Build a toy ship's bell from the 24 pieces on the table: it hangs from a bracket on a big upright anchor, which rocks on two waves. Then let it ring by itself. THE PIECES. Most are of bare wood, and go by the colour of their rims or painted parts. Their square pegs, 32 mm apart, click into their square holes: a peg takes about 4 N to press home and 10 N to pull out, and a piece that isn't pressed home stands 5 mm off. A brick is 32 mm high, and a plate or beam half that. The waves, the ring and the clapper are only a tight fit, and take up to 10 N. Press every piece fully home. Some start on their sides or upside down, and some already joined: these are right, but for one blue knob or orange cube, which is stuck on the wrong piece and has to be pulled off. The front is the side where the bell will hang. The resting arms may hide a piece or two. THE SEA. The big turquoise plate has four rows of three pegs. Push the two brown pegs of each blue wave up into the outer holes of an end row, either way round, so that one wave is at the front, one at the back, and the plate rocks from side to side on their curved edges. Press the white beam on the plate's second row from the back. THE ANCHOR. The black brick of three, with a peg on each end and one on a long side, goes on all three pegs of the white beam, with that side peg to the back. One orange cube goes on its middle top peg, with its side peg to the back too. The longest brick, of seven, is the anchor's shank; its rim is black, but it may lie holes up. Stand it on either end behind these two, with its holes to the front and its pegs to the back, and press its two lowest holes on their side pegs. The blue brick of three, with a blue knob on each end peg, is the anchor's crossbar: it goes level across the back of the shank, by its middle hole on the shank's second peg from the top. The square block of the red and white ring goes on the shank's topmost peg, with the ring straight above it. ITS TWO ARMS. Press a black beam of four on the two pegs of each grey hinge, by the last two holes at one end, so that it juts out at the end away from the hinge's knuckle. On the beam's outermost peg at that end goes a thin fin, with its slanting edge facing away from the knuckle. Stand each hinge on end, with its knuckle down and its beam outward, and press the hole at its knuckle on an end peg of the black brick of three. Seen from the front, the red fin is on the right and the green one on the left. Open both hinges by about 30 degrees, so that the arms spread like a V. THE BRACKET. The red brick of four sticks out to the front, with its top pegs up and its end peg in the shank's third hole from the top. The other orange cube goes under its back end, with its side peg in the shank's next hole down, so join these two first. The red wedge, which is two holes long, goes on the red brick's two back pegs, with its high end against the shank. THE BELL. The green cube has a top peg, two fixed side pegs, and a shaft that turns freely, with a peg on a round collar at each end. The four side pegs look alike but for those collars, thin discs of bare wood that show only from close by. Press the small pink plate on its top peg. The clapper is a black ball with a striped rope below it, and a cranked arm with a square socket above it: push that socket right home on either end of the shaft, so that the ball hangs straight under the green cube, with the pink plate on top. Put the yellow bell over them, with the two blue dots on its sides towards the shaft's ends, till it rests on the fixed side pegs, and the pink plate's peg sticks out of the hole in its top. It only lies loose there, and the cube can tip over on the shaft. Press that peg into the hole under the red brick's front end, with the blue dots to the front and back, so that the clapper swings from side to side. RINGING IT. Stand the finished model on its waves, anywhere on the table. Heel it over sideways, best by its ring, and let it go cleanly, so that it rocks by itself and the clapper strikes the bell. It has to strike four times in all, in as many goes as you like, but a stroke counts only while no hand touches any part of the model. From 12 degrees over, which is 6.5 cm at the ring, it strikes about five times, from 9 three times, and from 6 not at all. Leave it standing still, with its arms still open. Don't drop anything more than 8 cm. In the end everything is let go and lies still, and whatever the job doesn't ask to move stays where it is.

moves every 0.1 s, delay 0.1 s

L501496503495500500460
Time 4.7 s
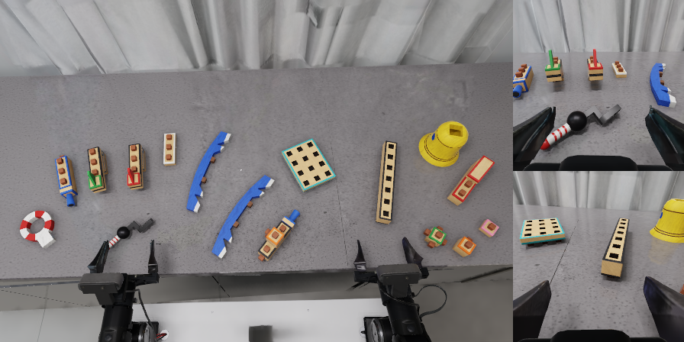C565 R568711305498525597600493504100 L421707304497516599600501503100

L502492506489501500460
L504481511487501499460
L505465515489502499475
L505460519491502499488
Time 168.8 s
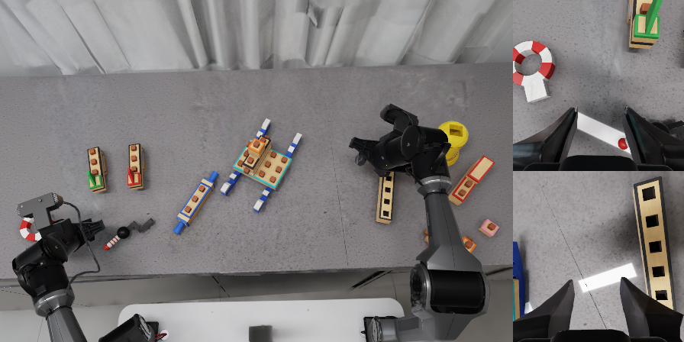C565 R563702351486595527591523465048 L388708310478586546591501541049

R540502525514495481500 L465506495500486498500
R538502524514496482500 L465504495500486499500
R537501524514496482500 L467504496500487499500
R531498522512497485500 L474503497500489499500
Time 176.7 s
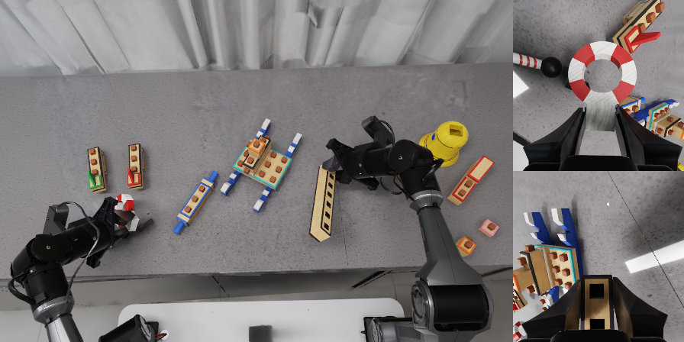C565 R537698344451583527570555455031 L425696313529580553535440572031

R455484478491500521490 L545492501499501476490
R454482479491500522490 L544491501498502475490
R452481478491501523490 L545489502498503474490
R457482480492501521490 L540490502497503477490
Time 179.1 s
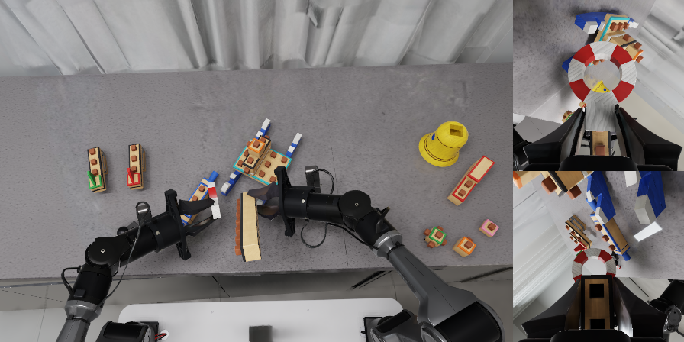C565 R491689322412543523517571431031 L473686317575539553490427567031

R486484489496494509490 L510495499494503492490
R487484489496494509490 L510495499495503492490
R487484489495494509490 L509494499496502492490
R487484489495494509490 L509494499496502492490
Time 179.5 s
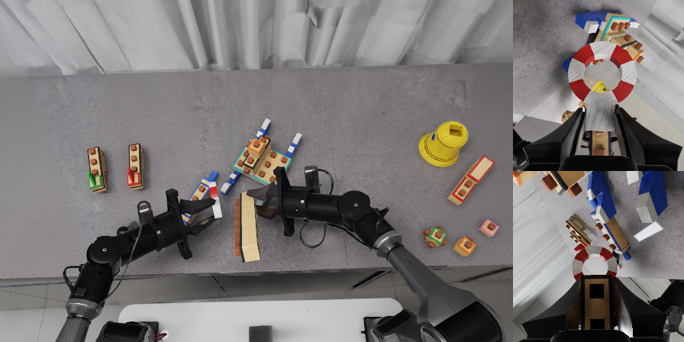C565 R490689322412542523516571431031 L473686317575538553489428568031

R488486489496494508490 L508494498496502493490
R490488490497494506490 L506496497497503496490
R494492492498496504490 L504497498499502497490
R497495495499497502490 L502496499
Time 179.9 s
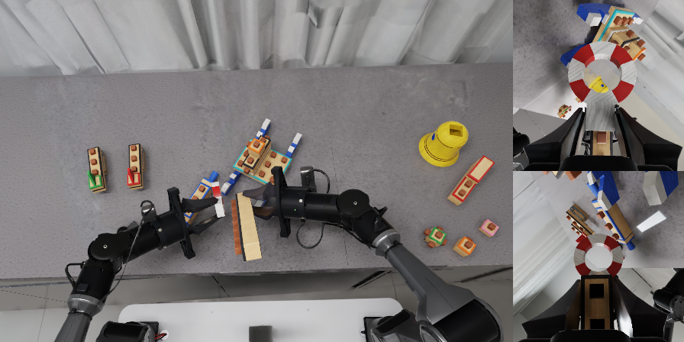C565 R488686321409538519514569430031 L475686317578536551486431571031

R499498497 L501497500
R499499499
hold
hold
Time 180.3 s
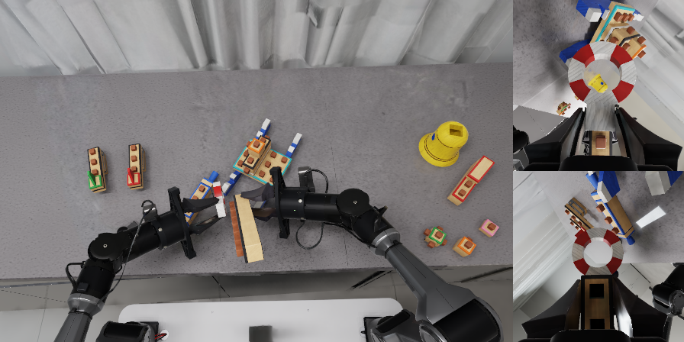C565 R487685320408536517515569429031 L476685317579535551485431571031

hold
L503498499499500500490
L506498499498500500490
L506497500
L504500501
L502502502
L501503503
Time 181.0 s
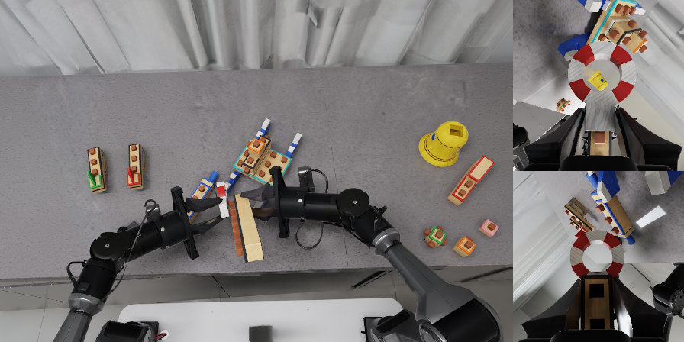C565 R487685320408536517515569429031 L478683316580534549485432572031

L500503503
L499502503
L499502503
L499502502
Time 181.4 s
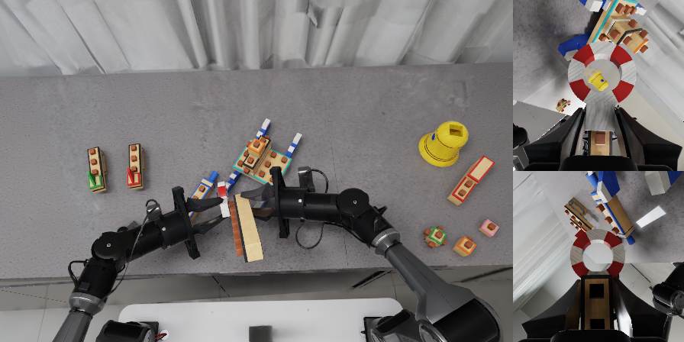C565 R487685320408536517515569429031 L478684317580535550485432572031

L500502502
L501501501
L502501501
L503500501
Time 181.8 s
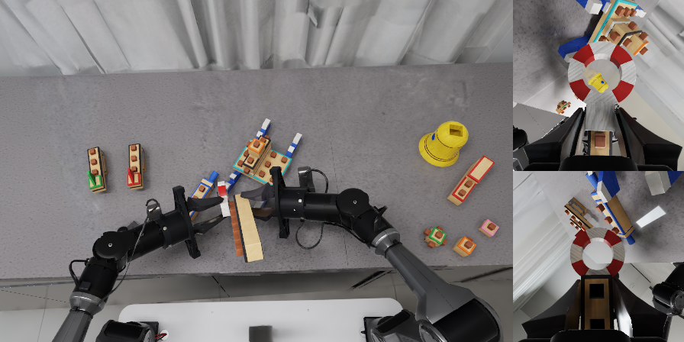C565 R487685320408536517515569429031 L478684317579536550485432572031

L504500501
L503500501
hold
hold
